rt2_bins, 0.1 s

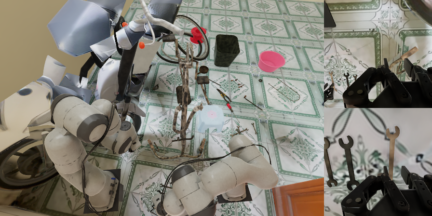R -164 36 38, -1 1 -100, -96 28 1, 33. L 235 210 278, -1 0 -100, 96 -27 -1, 39. Camera -167 18 1434, 53 -2 -85, -7 -100 -2

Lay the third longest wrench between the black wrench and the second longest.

0 136 123 146 123 131 125 156 128 128 128 128 128 128 144
